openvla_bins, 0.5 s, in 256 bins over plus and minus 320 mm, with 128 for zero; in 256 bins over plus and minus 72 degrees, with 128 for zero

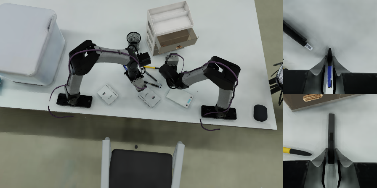R 166 -168 1151, -3 -69 72, 100 -2 2, 12. L -55 -94 1123, 7 50 86, -87 46 -20, 8. Camera 1036, 2 -35 -94

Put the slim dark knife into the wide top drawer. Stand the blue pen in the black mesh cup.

140 146 108 114 141 103 0 132 108 104 114 148 101 0
